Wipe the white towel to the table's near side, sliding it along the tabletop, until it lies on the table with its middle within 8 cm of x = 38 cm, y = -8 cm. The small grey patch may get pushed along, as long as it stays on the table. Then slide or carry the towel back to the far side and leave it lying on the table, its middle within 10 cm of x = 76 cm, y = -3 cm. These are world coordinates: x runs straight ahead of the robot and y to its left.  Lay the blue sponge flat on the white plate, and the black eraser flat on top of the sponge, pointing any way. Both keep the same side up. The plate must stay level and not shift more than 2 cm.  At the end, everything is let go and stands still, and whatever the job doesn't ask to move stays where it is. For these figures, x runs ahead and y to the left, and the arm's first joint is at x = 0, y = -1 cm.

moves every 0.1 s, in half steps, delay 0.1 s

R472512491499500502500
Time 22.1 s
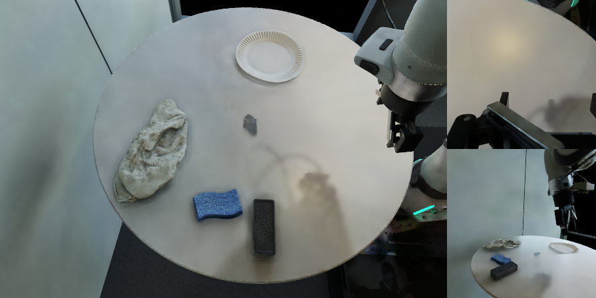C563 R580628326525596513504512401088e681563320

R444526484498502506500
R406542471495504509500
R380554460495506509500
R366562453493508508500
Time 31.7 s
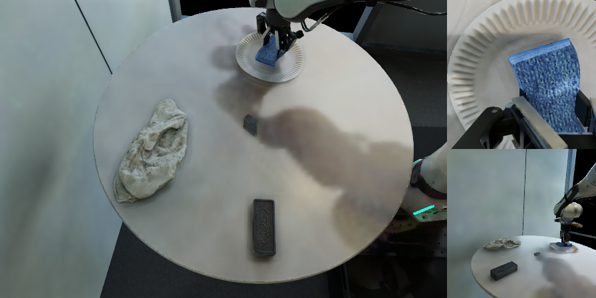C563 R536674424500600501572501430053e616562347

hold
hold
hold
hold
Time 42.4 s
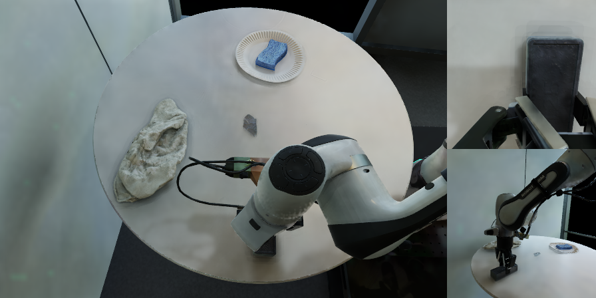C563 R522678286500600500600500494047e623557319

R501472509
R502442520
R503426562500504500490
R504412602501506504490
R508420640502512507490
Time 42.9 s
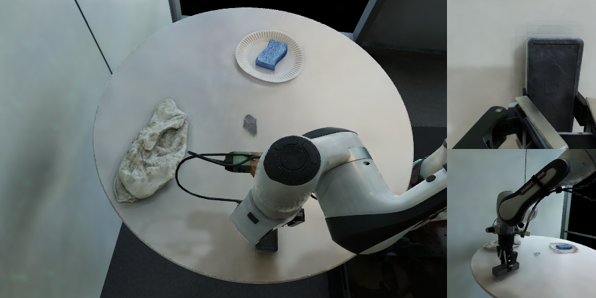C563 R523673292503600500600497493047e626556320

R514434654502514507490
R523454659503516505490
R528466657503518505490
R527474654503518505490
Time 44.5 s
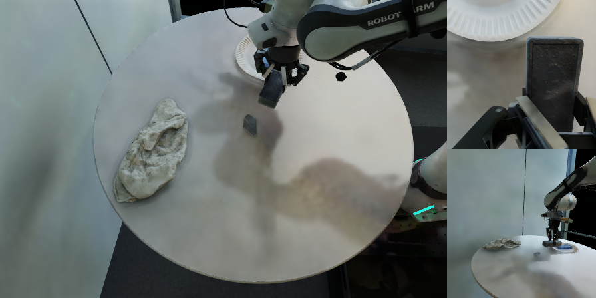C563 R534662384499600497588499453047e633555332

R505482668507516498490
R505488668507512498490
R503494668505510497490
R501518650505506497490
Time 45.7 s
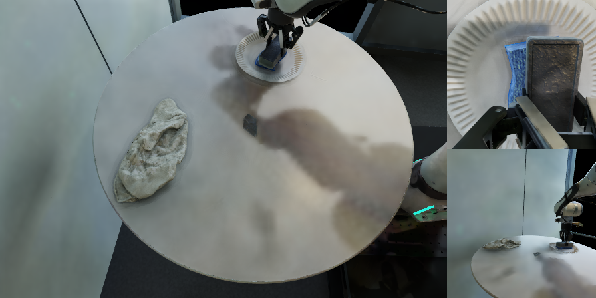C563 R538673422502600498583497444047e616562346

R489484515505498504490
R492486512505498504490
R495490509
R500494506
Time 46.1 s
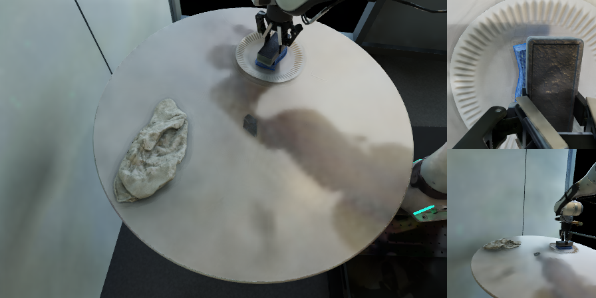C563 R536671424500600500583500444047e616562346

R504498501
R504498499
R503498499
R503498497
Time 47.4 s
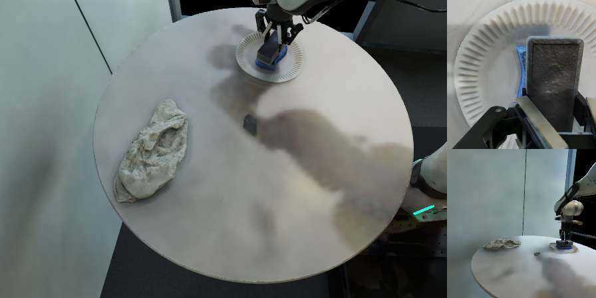C563 R536671424500600500583500445047e616562346

R502508501500500500540
R499504502500500500540
R499502504500500500533
R499502504500500500524
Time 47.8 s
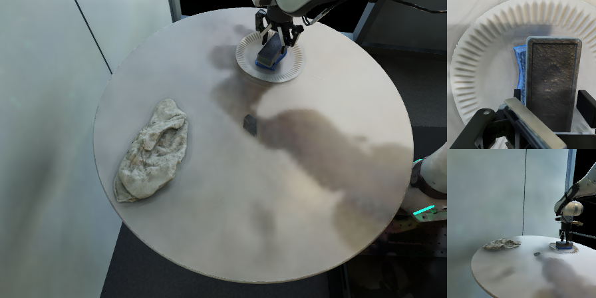C563 R537672424500600500583500445073e616562346

R499502504500500500515
R499502504500500500506
hold
hold
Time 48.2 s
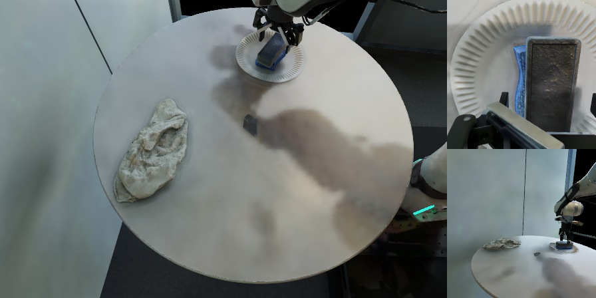C563 R537672424500600500583500445088e616562346

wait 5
R491472495
R486442491
R456424460
R433418429498504499500
R410434403498506499500
R400454389499508497500
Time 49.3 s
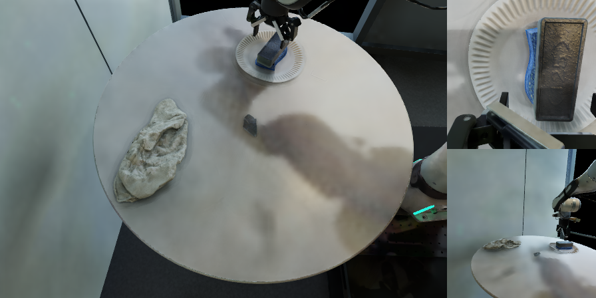C563 R527662418498600501584502446088e616561344

R398476388499510497500
R401488391499510496500
R401496400499510496500
R397500403499512496500
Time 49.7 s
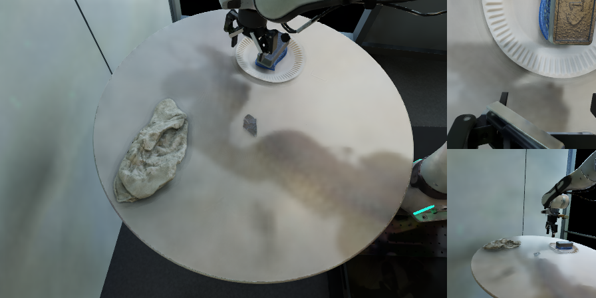C563 R511659400496600501583504444088e613562340

R395502404499512496500
R392502405500512494500
R390502405500510494500
R388502406500510494500
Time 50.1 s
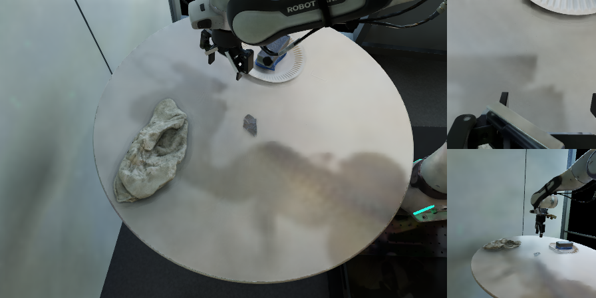C563 R494660384495600501582504442088e605565339

R388502406499512496500
R388502406499512496500
R388502406499512496500
R385502407499512496500
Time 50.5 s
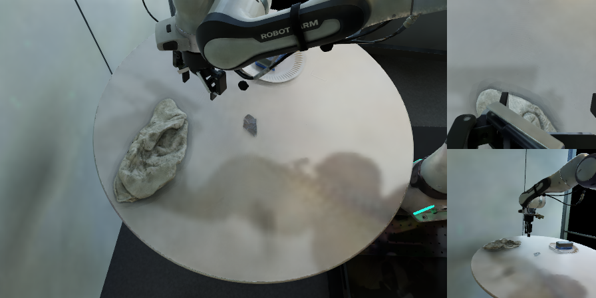C563 R478660368494600500580505440088e595571336

R383502407501512496500
R383504407501510496500
R393504416502510494500
R402504427500510494500
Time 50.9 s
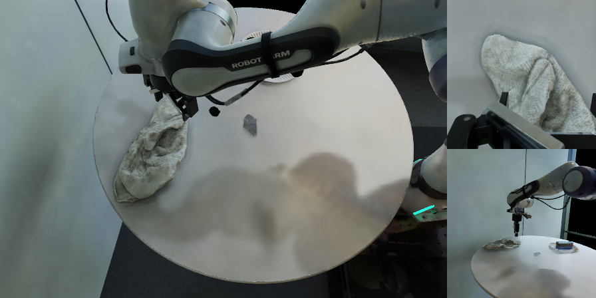C563 R462660352494600500579505439088e584581334

R432504458499508496500
R458504486501508496500
R482502504501508496500
R495498509499508496500
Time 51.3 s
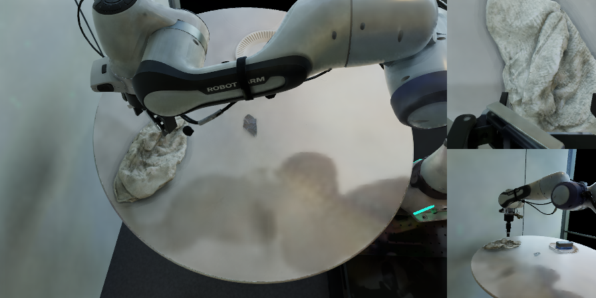C563 R453661346494600501579505439088e577590332

R502494507499508496500
R506496506499508496500
R504498506499506496500
R503502503
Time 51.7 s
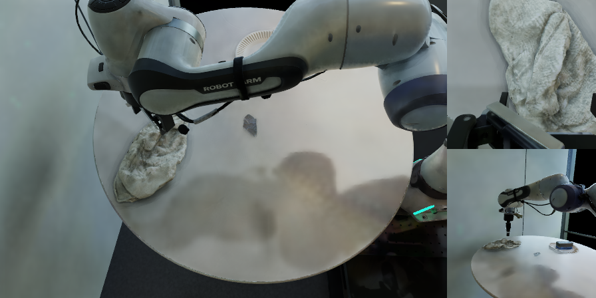C563 R453660347496600501577504437088e575592332

hold
hold
hold
hold
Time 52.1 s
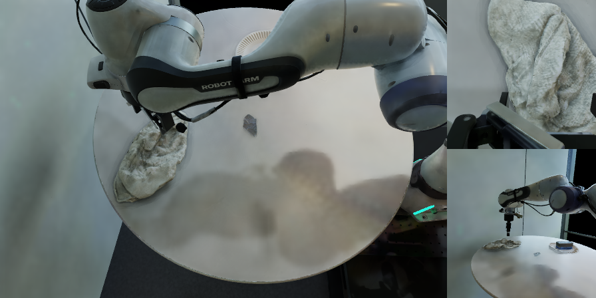C563 R453661347496600501577503436088e575593333

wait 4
R497514495
R491532489500502500500
R488552485499504502500
R484566484
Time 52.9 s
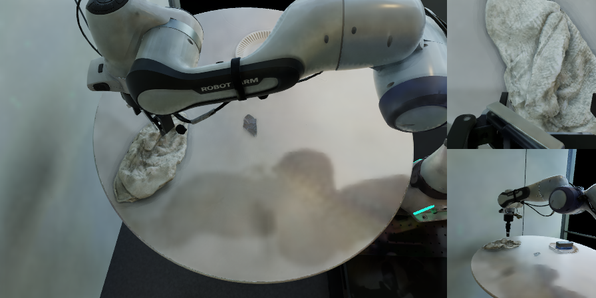C563 R453663346497600500576502435088e574594333

R483572488
R485570493
R491554495
R494538498
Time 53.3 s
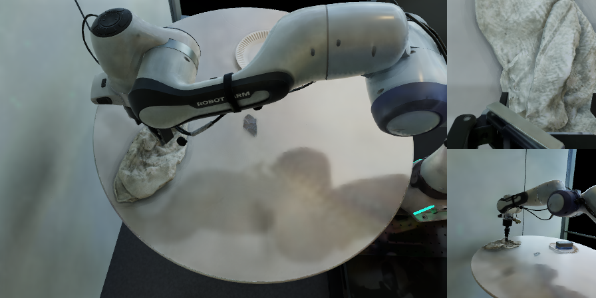C563 R451673345497600500576502435088e572597333

R497520497503502503489
R497508497503502503489
R497504497503500505491
R497504497
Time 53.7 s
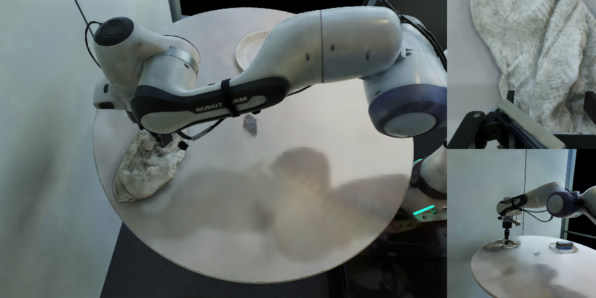C563 R451675345497600500575502434077e572597333

R497504497
R499504497
R501502496
R504500499
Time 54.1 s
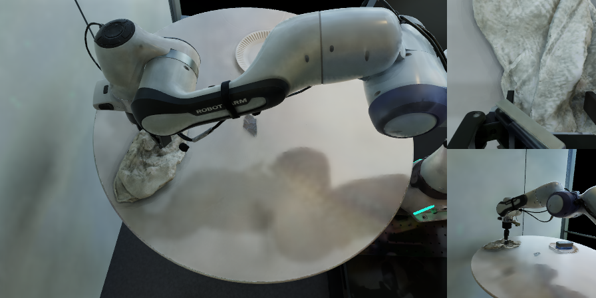C563 R450676344495600500576504435077e572597332

R506496500
R506494502
R505494504501502498460
R503498503501502498460
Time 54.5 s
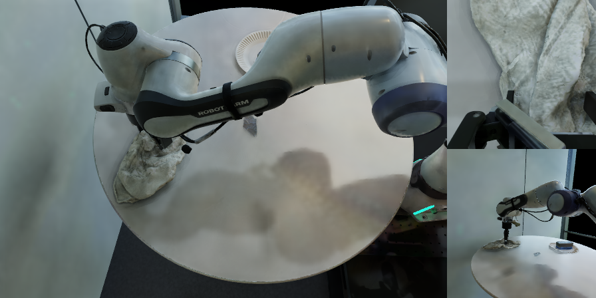C563 R450675344495600501576504435075e573596332

R501500503501500498460
R500502500501500498460
R501502498500500500460
R501502498500500500460
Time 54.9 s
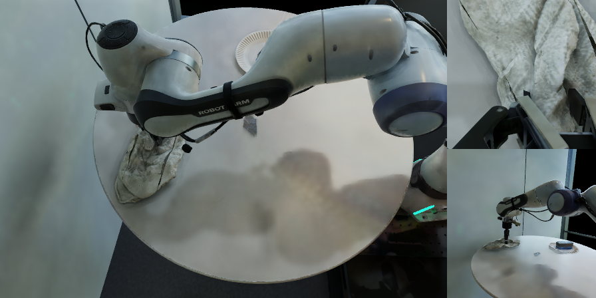C563 R450675344495600501575505434035e573596332

R500504500501500498465
R502506501499500497474
R501506503499500497481
R501506503499500497482
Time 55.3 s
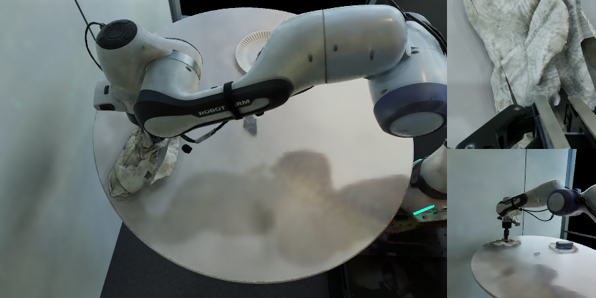C563 R451675344495600501575505434019e573595332

R499506502498500499482
R500506500
R500504500
R500504500
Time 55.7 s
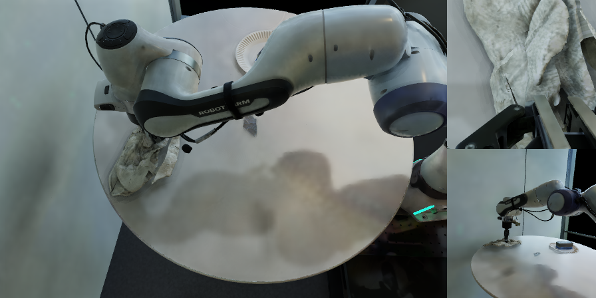C563 R451675344495600501575504434019e573595332

R498504499
R498504499
R498504499
R498504499
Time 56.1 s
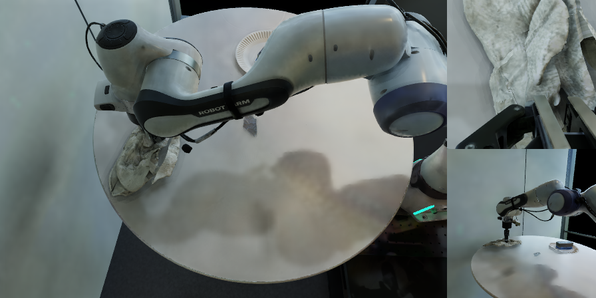C563 R451675345495600501575504434019e573595332

R498504499
R498504499
hold
hold
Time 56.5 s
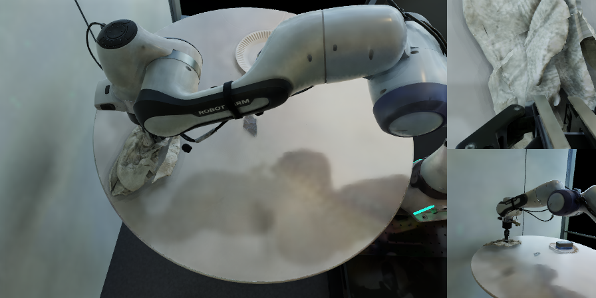C563 R451675345496600501575504434019e573596332

hold
R497500497
R497500497
R497500497
R497500497
R497500497
R522500499
R546500502
R587500506
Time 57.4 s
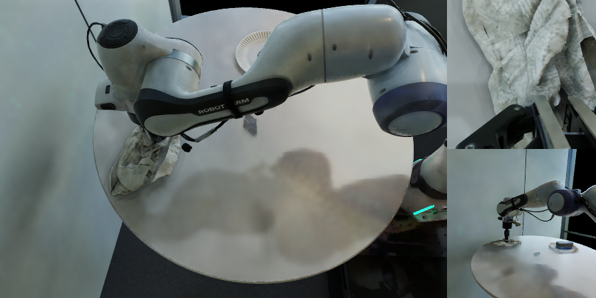C563 R451676345495600501575504434019e575593332

R628498509
R663500512
R684500510
R695500510
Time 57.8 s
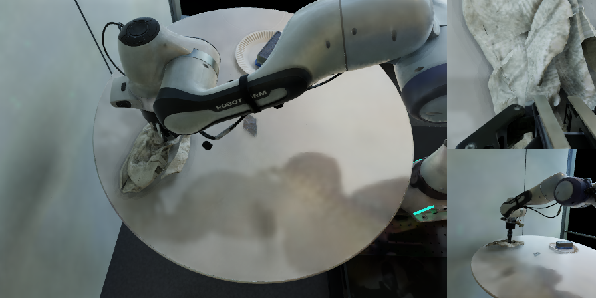C563 R462675347494600501575505434019e583582332

R698500507
R696498506
R694498505
R690498506
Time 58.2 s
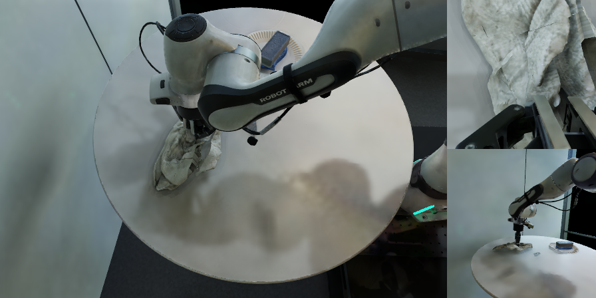C563 R484676349496600500575503434019e598569332

R687498507
R685498509
R682496510
R680496509
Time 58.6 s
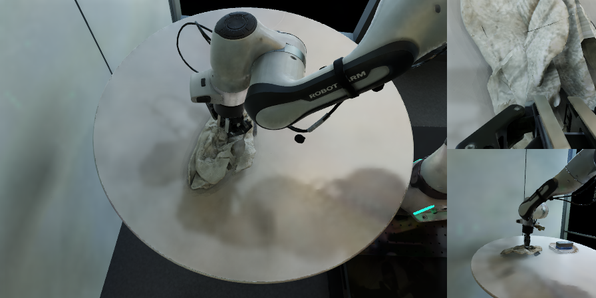C563 R506676350497600500575503434019e615560331

R676496510
R674496509
R671496510
R653496509
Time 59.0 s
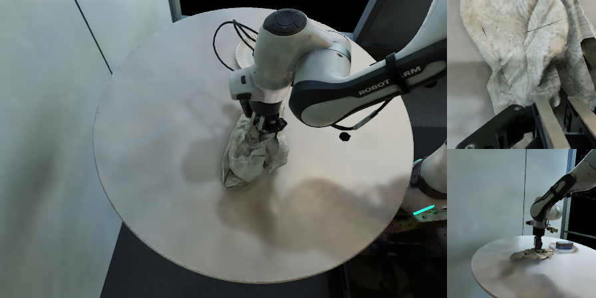C563 R527676352498600500575502434019e631555328

R637496507503500505490
R596496504503498505490
R562496504504498506490
R537496504504498506490
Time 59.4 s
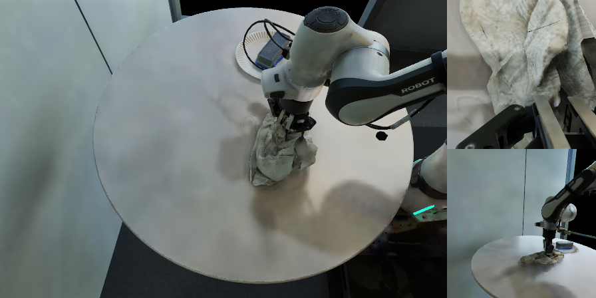C563 R541676352498600499575501434019e644554326

R523496508504498506490
R516496508504498506490
R514494509504498506490
R514494509
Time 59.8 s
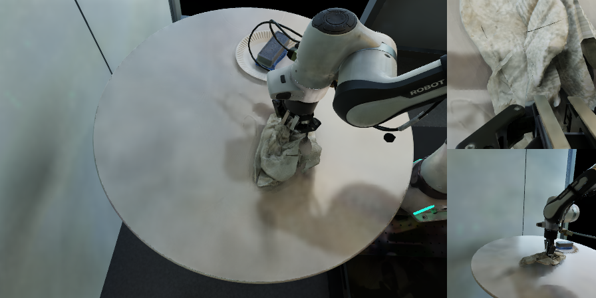C563 R543676352497600500575503434019e647554326

R511494506
R506496502
hold
R496496499
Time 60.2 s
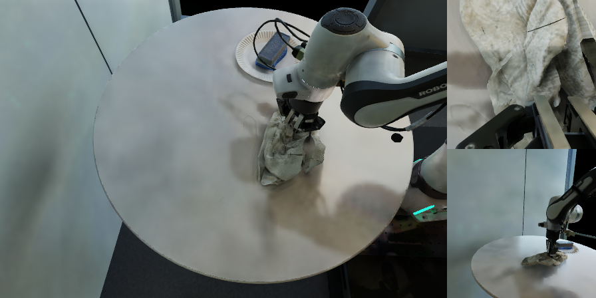C563 R545675353495600501575504434019e650554325

R494496498
R494498498
R494498498
R494498498
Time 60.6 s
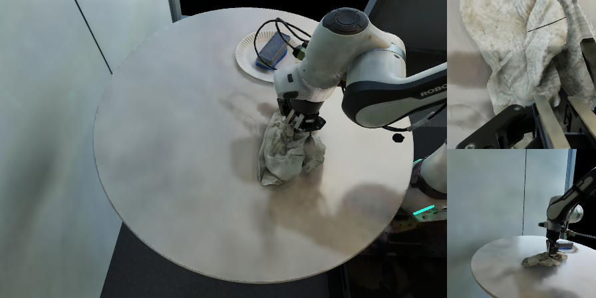C563 R545675353495600501575505434019e650554325

R494498498
R494498498
R494498500
R496498501
R496498501
hold
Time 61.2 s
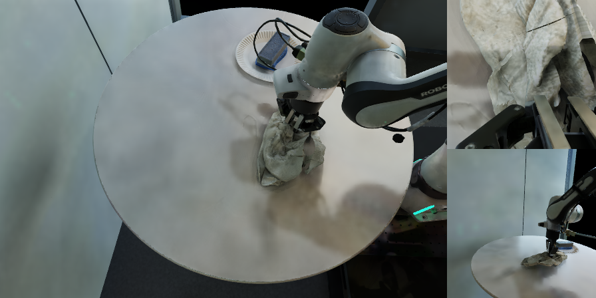C563 R544675353495600501576505435019e650554325

hold
hold
hold
hold
